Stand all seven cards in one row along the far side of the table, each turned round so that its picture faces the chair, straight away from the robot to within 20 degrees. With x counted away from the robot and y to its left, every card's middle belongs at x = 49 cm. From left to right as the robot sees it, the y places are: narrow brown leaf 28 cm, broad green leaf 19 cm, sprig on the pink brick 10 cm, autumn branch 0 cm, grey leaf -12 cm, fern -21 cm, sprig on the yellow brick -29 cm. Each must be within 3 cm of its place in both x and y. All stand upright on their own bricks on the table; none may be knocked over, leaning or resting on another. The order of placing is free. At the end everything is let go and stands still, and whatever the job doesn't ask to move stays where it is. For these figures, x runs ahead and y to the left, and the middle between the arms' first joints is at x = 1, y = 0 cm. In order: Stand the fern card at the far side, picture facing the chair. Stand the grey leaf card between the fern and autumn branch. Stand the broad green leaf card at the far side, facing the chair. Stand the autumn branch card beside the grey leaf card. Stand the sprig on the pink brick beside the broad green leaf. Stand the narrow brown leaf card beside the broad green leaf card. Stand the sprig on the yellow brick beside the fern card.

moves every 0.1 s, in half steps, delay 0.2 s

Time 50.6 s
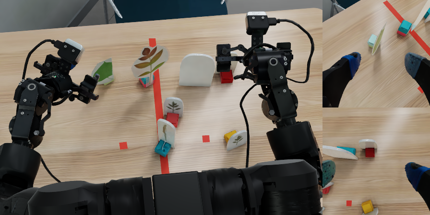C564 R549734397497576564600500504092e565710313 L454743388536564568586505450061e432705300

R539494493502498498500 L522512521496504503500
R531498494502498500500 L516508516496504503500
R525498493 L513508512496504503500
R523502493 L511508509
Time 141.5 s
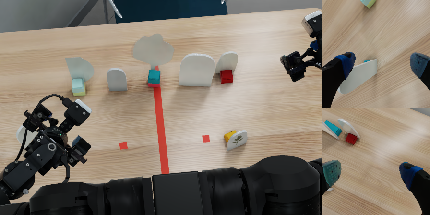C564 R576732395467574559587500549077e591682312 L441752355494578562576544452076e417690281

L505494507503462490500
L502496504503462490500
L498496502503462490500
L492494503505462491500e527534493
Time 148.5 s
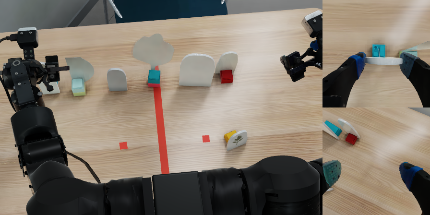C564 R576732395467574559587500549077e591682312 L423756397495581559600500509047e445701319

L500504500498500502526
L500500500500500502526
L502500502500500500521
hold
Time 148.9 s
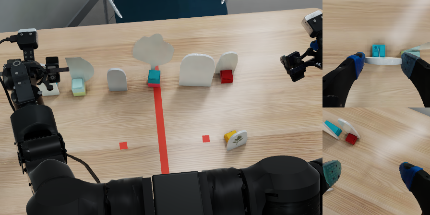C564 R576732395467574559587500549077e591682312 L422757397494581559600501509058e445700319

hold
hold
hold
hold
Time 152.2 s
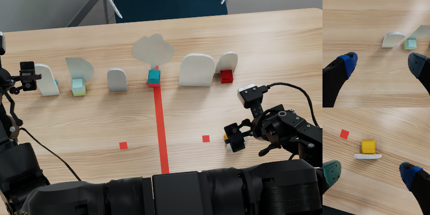C564 R549759359483590539592500540077e591687303 L413733381494574567600501508070e439710301

R495504493
R497502496
R497502496
R497502496
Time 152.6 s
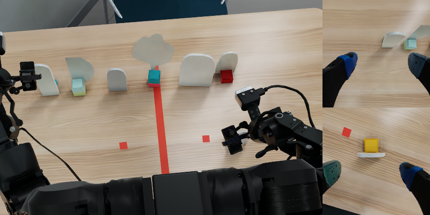C564 R547760357483591538592500540077e591688304 L413733381494574567600501508070e439710301

R498502496
R498502498
hold
hold
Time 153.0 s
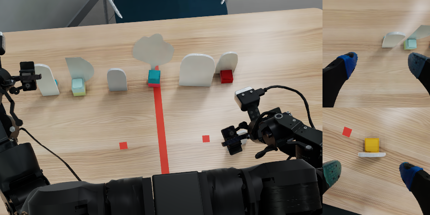C564 R547760357483591538592500540077e591688304 L413733381494574567600501508070e439710301

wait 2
R498518504
R493536507
R495542509
R497538512
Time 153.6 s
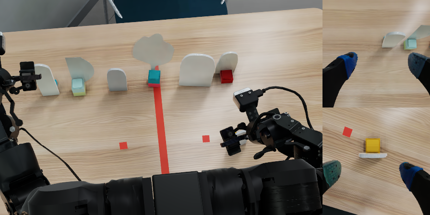C564 R546762357483591537592500540077e590690304 L413733381494574567600501508070e439710301

R501522510
R499514510
R498514514
R497512510502498500482
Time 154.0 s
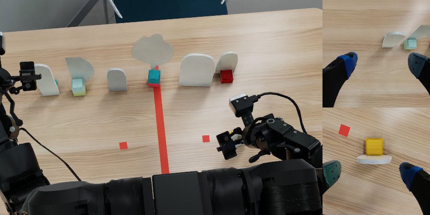C564 R546769357483592536592501540077e587694305 L413733381494574567600501508070e439710301

R499506508502498500482
R501500508502500500460
R499498506502500500460
R499496506502500500460
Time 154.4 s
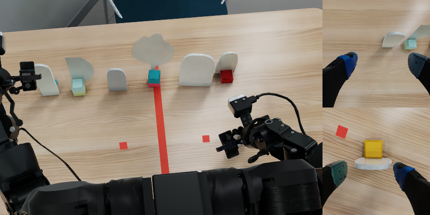C564 R545772358483592536591501541054e586696305 L413733381494574567600501508070e439710301

R499496506502500500460
R499496506502500500460
R503478504502496500490
R506458503502494498490
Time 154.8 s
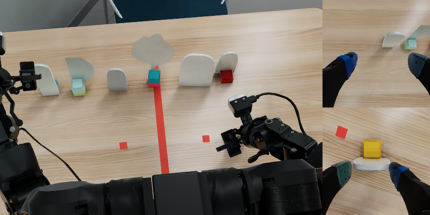C564 R545772358483592537591501541049e586695305 L413733381494574567600501508070e439710301

R506468503
R500486504
hold
hold
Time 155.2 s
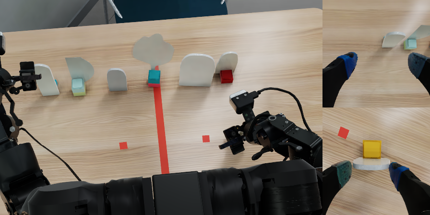C564 R546767359483591537590499544049e588692305 L413733381494574567600501508070e439710301

R514484498502484498490
R529470495504468497490
R541476497507462495490
R535488496507462495490
R535498494507462495490
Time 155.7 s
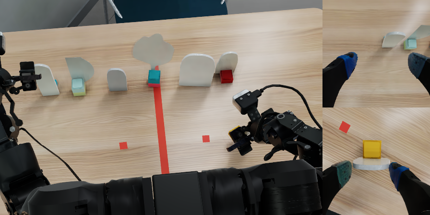C564 R549763358478591536583497556049e591688304 L413733381494574567600501508070e439710301

R539502495507462495490
R543502497507464495490
R541500495506464497490
R541500495508464497490
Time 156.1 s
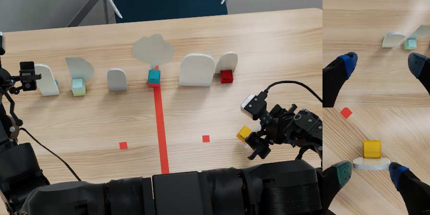C564 R555762357470589534563492577049e593683303 L413733381494574567600501508070e439710301

R541500493508462497490
R541502491506462497490
R542502489506464497490
R542500487506464497490
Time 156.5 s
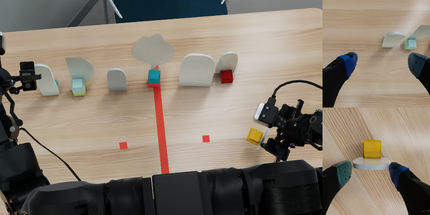C564 R561762356461587530539486591049e594680303 L413733381494574567600501508070e439710301

R542500485504464497490
R544500483502464498490
R544500483500464498490
R542502483495466495490
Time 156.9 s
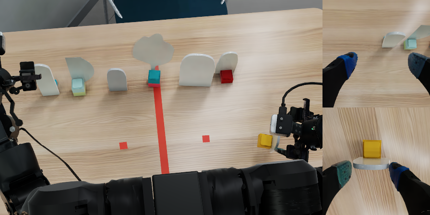C564 R568762353455586522512481597049e594679303 L413733381494574567600501508070e439710301

R536502482493466495490
R534502486489466495490
R536504488487466492490
R529512493487470490490
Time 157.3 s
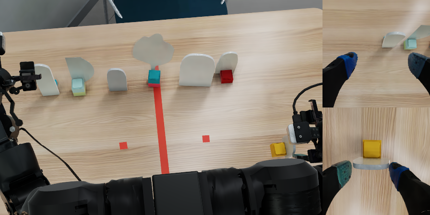C564 R577762348453588506485485598049e593680306 L413733381494574567600501508070e439710301

R525518493487476488490
R519518496489482491490
R512516499493490495490
R508514501496496498490
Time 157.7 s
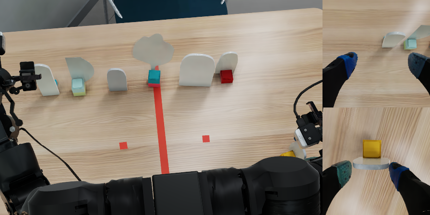C564 R582765346459591488464496593049e590684312 L413733381494574567600501508070e439710301

R506514499498496498490e488522501
R506514499e488524501
R500516498
R503518492
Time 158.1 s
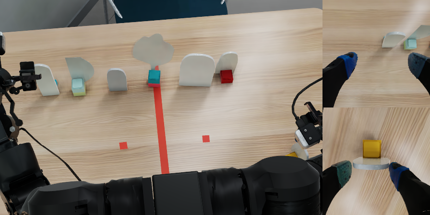C564 R583767347462591485459498591049e587687315 L413733381494574567600501508070e439710301

R503510492498500498529
R503506492496500500529
R503502494498500500524
R502502496498500498505
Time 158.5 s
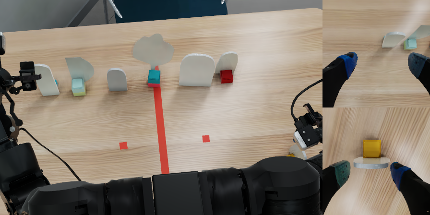C564 R583769347462591485460498591062e585690316 L413733381494574567600501508070e439710301

hold
hold
hold
hold
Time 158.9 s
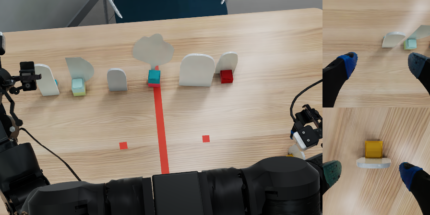C564 R583770346462591484459499591076e586689315 L413733381494574567600501508070e439710301

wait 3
R509464505
R519430508
R505440511507514507500
R477470505510526515500
R461494493510530517500
R459504491510532515500
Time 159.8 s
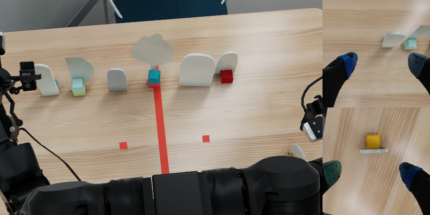C564 R585760348459591489466496594076e590683311 L413733381494574567600501508070e439710301

R461508489510534513500
R459510489513534512500
R459510491513532510500
R459510491513532510500
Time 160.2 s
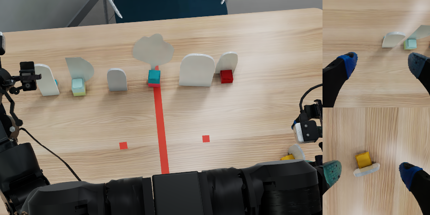C564 R577760348450586509492485598076e594681304 L413733381494574567600501508070e439710301

R461510493513534508500
R463512493511536505500
R460512495512536503500
R462510497510536501500
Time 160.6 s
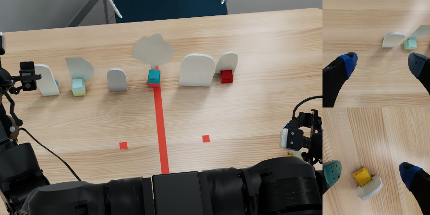C564 R569763348451581531517474595076e595678298 L413733381494574567600501508070e439710301

R464510500508538501500
R464508502508538501500
R462510501506538499500
R465510504504538498500
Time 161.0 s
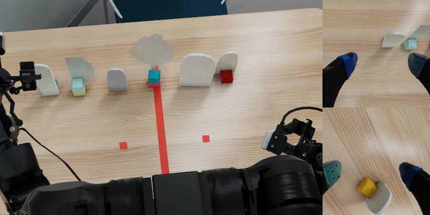C564 R563765348463579549542467585076e595679296 L413733381494574567600501508070e439710301

R467506506504540498500
R473506507502540498500
R473506507498540498500
R479504510498540498500
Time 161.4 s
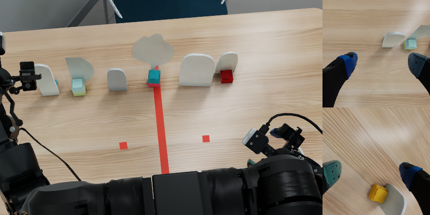C564 R558767350481578560562462569076e593685294 L413733381494574567600501508070e439710301

R478500513500540500500
R482498514500540498500
R486498514498540500500
R488496513496538502500
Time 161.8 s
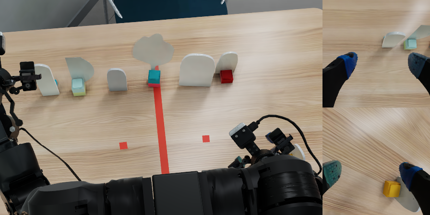C564 R554768350501580560578462549076e589694294 L413733381494574567600501508070e439710301

R495494511496540502500e461546485
R494492513498540502500e456548481
R502496504496542503500
R506498499493540505500
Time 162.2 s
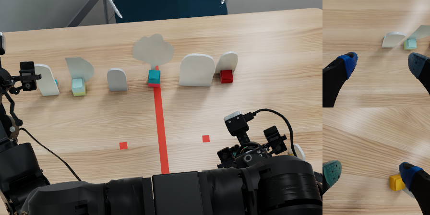C564 R553767353518581556588462527076e583702293 L413733381494574567600501508070e439710301

R511490507497540506500
R513484510499542506500e454536480
R516488500497542508500
R519494492495542509500
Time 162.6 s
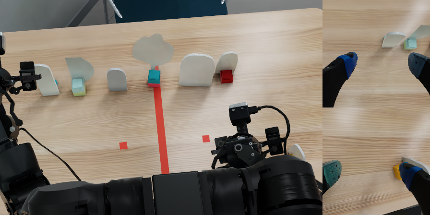C564 R554765354530584546594465502076e576709292 L413733381494574567600501508070e439710301

R525488495497540508500
R525488493499542510500
R527488489501542510500e456520483
R527488489501540512500
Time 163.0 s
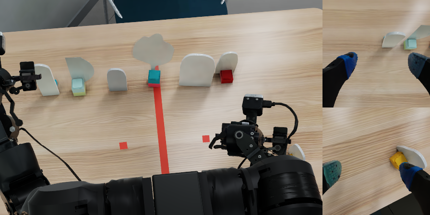C564 R558763354537586535592470476076e568714289 L413733381494574567600501508070e439710301

R529488489503540512500
R533486492505540511500e459514491
R532490488506540513500
R534492486506540513500
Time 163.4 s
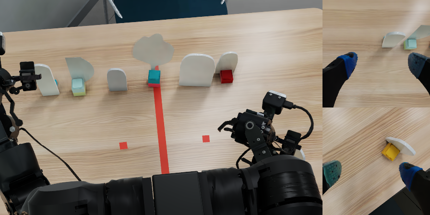C564 R565760352539589525584477451076e560717287 L413733381494574567600501508070e439710301

R538494484507540511500e458510495
R536498486509540511500
R534502486511536509500
R533502490511532507500
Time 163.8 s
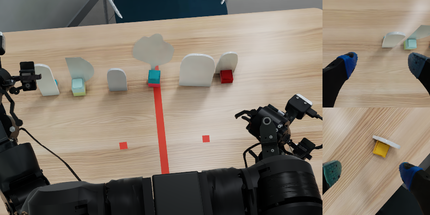C564 R572758349538591518569486429076e553719286 L413733381494574567600501508070e439710301

R521506490507526507500
R517506494507520505500e461504509
R513506495507516505500e458504511
R513508495505514505500
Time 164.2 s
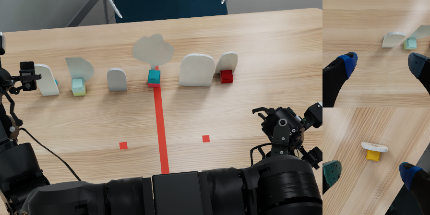C564 R578758347538591517554493416076e548720285 L413733381494574567600501508070e439710301

R512506497504512502500
R510506497503512504500
R508508497505512505500e470500513
R506506499504510502500e468500514
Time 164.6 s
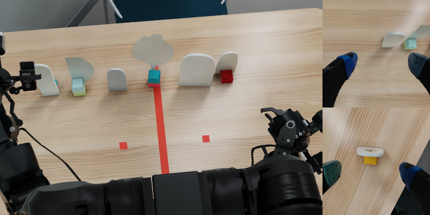C564 R581759346538591516546497411076e543720287 L413733381494574567600501508070e439710301

R498504500
hold
hold
hold
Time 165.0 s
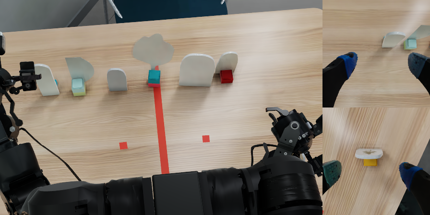C564 R582760346537591516541500409076e540720288 L413733381494574567600501508070e439710301

hold
R497520508
R496538514500504500500
R499544512
R505542507
R506524501
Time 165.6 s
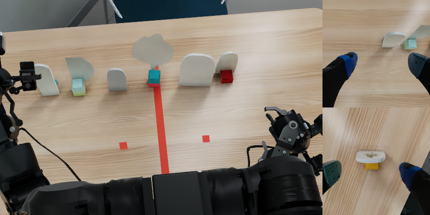C564 R583764347538591516541499409076e539720290 L413733381494574567600501508070e439710301

R504518500
R505518505
R504516502500500502482
R504508500500500500482
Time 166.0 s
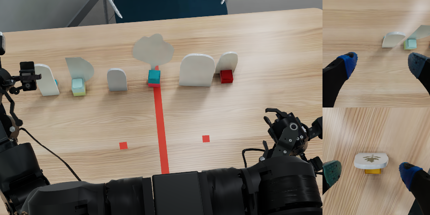C564 R583770348537591516540499408076e539720291 L413733381494574567600501508071e439710301

R506500503502500498460
R502500502502500500460
R500500502500500500460
R500500500500500500460
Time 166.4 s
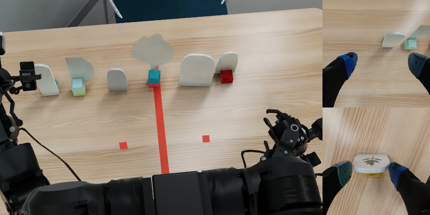C564 R584771348537592516540500408048e539720292 L413733381494574567600501508071e439710301

R502500500500500500460
R501480506500498500490
R501462512500496500490e499500506
R501468512e495500505
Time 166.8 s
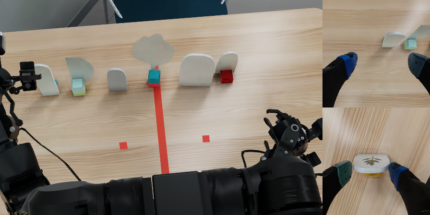C564 R583771348536592515540499408048e539720292 L413733381494574567600501508071e439710301

R501486508
hold
hold
hold
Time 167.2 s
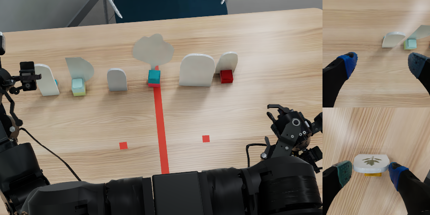C564 R584766350537592517541500409048e539720293 L413733381494574567600501508071e439710301

R495488528502488496490
R491478555503476494490
R491476559503476494490
R493484560505474493490
R486496567505468493490
R488498553503476494490
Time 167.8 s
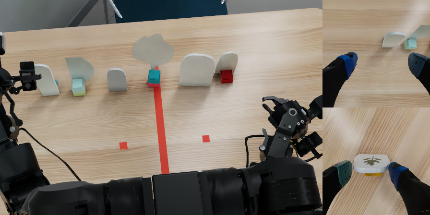C564 R582763359537590523554500416048e541720296 L413733381494574567600501508071e439710301

R484496552505474495490
R482494562509466491490
R475492572511462491490
R475494570509462493490e534494520
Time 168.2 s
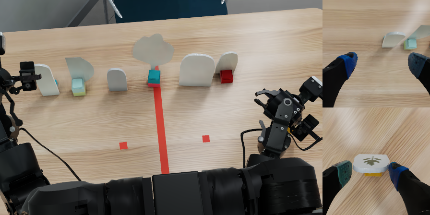C564 R579763370536587534570499428048e544719301 L413733381494574567600501508071e439710301

R475496572511462493490e538492523
R479498570511462491490
R475502570509462495490
R477502572511462495490
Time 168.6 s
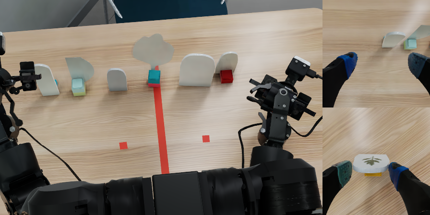C564 R574761384529582550587500450048e549718305 L413733381494574567600501508071e439710301

R490500545506478497490
R487500543506478499490
R481500554508470499490
R487496543506478499490
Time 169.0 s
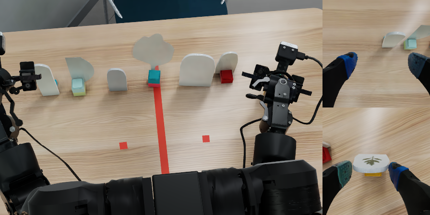C564 R570762396518578560596500471048e551716311 L413733381494574567600501508071e439710301

R492504535506484499490
R490512535506482499490
R490512531504482498490
R495508526504486498490
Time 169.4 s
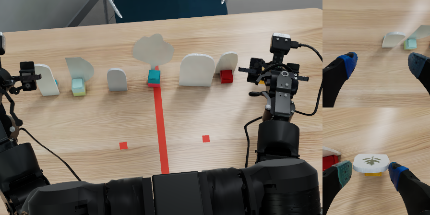C564 R567762404508574567599501486048e553712317 L413733381494574567600501508071e439710301

R498504516502492498490
R499510508500496500490
R499512506502496500490
R502514504500496498490
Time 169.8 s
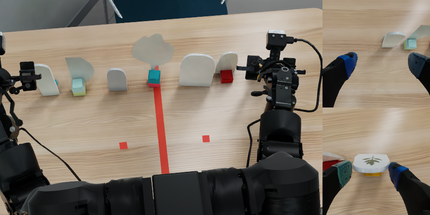C564 R565764409503572569600502495048e554709322 L413733381494574567600501508071e439710301

R502510502
R502508504
R501508506
R502508504
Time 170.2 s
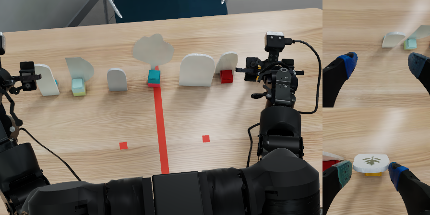C564 R565767409501572569600501497047e554707325 L413733381494574567600501508071e439710301

R502504502
R502502502500498500530
R502500502502498500530
R504498500500500498524
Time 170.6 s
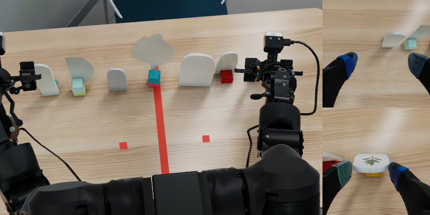C564 R565768410501572569600502497050e554705327 L413733381494574567600501508071e439710301

R504498500500500498506
hold
hold
hold
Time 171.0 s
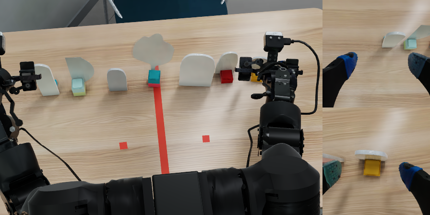C564 R565768410501572570600502497076e554705327 L413733381494574567600501508071e439710301

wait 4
R498474480
R499448460
R510420453502498500500
R520402454502494500500
